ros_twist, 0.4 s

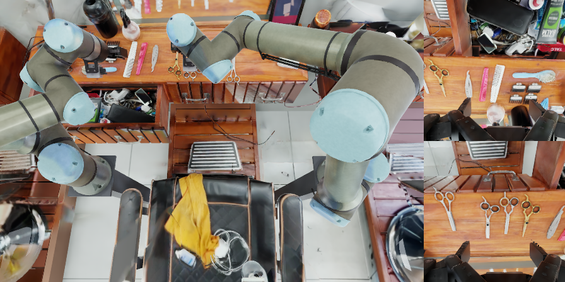R 437 71 182, 48 -2 -88, 2 100 -1, 87. L 399 373 202, 48 3 -88, -4 100 1, 87. Camera -174 -4 950, 32 1 -95, 1 -100 -1

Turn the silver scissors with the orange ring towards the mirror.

finished: true
